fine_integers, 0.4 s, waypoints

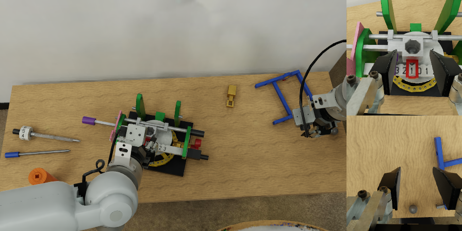R 460 -335 347, 11 8 -99, 99 5 11, 44. L 448 99 383, 68 -18 -71, -26 -97 0, 43. Camera 129 45 1214, 41 -3 -91, -6 -100 0
45975,-33514,34708,21363,22599,2013,4367,44751,9891,38322,27904,-3658,11496,4330

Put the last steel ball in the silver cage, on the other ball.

48121,-46939,28382,17738,23286,-2342,4414,44760,9882,38312,27892,-3659,11518,4406
